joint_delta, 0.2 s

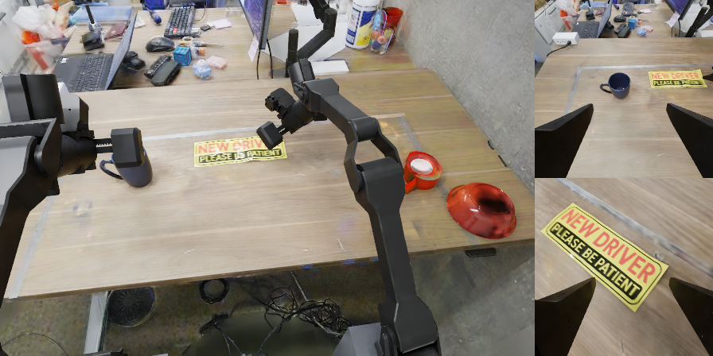R joints 8 140 125 -45 -18 -24, 574 -110 79, 42 38 -82, 62 -78 -5, 86. L joints 1 70 74 -45 1 1, 349 252 289, 76 -1 -65, -1 -100 0, 86. Camera -120 15 723, 64 -9 -76, -14 -99 0

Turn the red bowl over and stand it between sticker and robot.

R500498501499500499501
